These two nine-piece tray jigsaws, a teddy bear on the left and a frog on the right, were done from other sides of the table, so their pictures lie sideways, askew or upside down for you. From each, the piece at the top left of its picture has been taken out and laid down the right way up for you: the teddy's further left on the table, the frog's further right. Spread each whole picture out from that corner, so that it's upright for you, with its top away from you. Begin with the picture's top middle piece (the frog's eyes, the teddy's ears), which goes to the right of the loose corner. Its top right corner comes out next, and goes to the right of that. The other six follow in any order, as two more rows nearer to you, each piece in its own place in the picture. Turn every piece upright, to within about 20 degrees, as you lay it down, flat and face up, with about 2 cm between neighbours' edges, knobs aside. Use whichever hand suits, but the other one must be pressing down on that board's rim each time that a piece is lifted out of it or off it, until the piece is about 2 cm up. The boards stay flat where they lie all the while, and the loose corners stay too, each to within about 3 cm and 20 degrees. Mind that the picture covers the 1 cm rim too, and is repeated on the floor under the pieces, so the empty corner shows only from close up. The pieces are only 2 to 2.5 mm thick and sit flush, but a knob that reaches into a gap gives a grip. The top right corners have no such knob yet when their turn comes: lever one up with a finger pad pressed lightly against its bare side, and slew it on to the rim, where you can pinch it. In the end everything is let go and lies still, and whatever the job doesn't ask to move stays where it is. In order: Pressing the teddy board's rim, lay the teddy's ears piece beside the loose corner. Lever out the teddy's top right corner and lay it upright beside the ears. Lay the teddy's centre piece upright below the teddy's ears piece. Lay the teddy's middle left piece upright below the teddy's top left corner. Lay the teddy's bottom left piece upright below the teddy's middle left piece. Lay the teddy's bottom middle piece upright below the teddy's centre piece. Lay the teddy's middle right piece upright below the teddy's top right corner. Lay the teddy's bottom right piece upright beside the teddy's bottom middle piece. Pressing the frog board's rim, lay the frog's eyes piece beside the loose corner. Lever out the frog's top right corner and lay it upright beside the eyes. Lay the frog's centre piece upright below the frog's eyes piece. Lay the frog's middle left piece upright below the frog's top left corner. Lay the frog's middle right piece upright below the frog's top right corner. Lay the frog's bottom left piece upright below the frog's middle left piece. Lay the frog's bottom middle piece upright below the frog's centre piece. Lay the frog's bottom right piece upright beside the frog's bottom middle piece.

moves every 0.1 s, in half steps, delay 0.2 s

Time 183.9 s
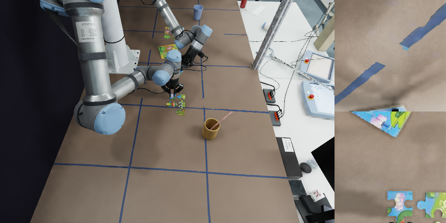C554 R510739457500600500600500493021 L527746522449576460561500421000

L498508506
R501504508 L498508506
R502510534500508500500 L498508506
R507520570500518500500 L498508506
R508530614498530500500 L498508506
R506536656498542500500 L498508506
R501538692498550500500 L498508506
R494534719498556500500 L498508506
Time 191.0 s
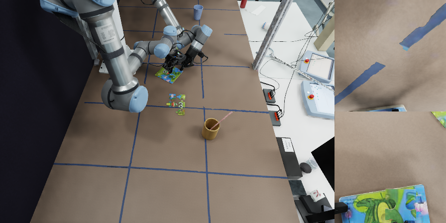C554 R508738505500600499428499431012 L527746522449576460561500421000

R514534281500578500490 L498508506
R505526269500582500490 L498508506
R496520256502588500490 L498508506
R488512256502588500490 L498508506
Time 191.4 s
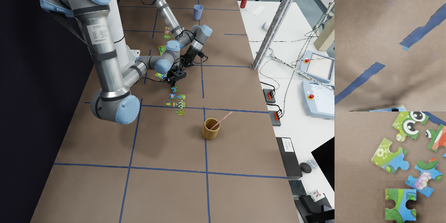C554 R511744479500600499409499458012 L527746522449576460561500421000

R484506285502580500490 L498508506
R483500333500562500490 L498508506
R487498389500540500490 L498508506
R492498434500524500490 L498508506
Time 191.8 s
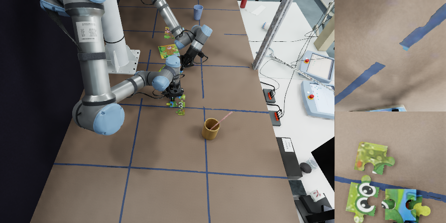C554 R511746451499600500400499492012 L527746522449576460561500421000

R496498466500512500490 L498508506
R499498484 L498508506
R499500492 L498508506
R502500496 L498508506
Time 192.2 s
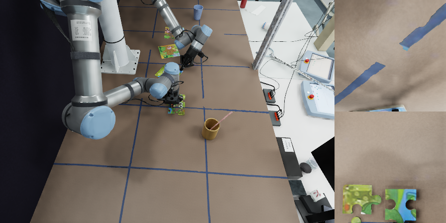C554 R509746440500600500400500506012 L527746522449576460561500421000

L498508506
L498508506
L498508506
L498508506
L498508506
R500504500 L498508506
R500506500 L498508506
R500506502 L498508506
R500508502 L498508506
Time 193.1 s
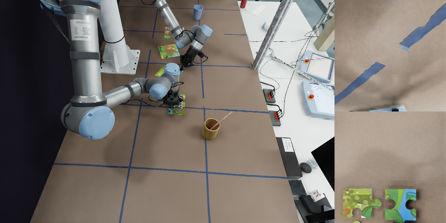C554 R510746439499600500400499506012 L527746522449576460561500421000

R498506502500500500514 L498508506
R498504502500500500509 L498508506
R498500502500500500509 L498508506
R498498502500500500510 L498508506
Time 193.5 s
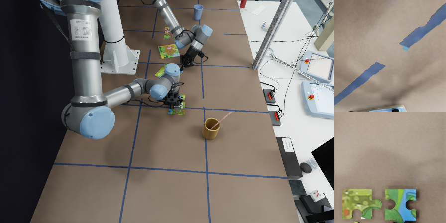C554 R510747439499600500400499506012 L527746522449576460561500421000

R498480502500500500509 L498508506
R498462502 L498508506
R497450512 L498508506
R497444520 L498508506
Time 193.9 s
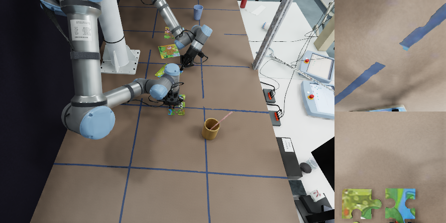C554 R509746440499600500400499506021 L527746522449576460561500421000

R497456520 L498508506
R499470516 L498508506
R499482510 L498508506
R500490506 L498508506
